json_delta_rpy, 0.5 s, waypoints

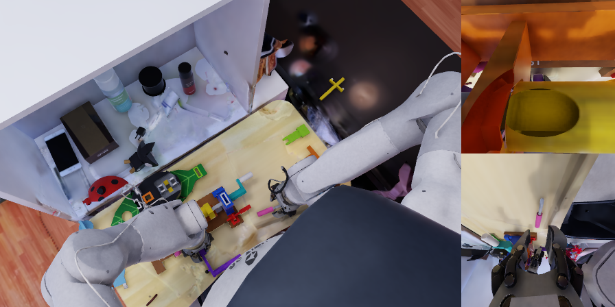R 210 -176 54, 7 21 -98, -100 8 -6, 30. L 228 75 -1, -24 3 -97, -5 -100 -2, 20. Camera 131 39 1150, 25 -17 -95, -57 -82 0

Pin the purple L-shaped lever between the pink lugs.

{"right": {"position": {"x": 30.9, "y": 27.3, "z": 30.0}, "rotation": {"roll": 6.5, "pitch": 0.6, "yaw": -10.2}, "grip": 0.25}, "left": {"position": {"x": -2.6, "y": 13.9, "z": 40.0}, "rotation": {"roll": -0.5, "pitch": 0.1, "yaw": 0.3}, "grip": 0.00}}
